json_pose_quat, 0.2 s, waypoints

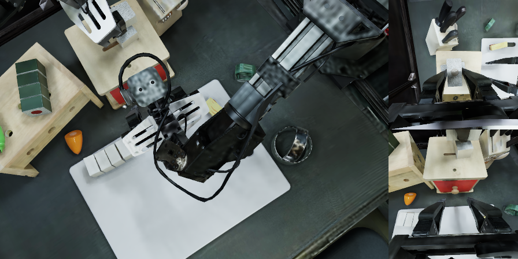R 93 -42 78, 76 -5 -65, -7 -100 0, 54. L 231 -66 148, -2 -39 -92, -100 2 1, 36. Camera -119 -8 705, 19 -11 -98, -57 -82 -2
{"right": {"position": [0.093, -0.042, 0.078], "rotation": [0.015, 0.908, -0.030, 0.419], "gripper": 0.054}, "left": {"position": [0.231, -0.066, 0.148], "rotation": [0.145, 0.687, -0.699, 0.133], "gripper": 0.036}}

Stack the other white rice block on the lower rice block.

{"right": {"position": [0.093, -0.041, 0.080], "rotation": [0.014, 0.908, -0.029, 0.418]}, "left": {"position": [0.234, -0.069, 0.152], "rotation": [0.150, 0.684, -0.699, 0.146], "gripper": 0.023}}
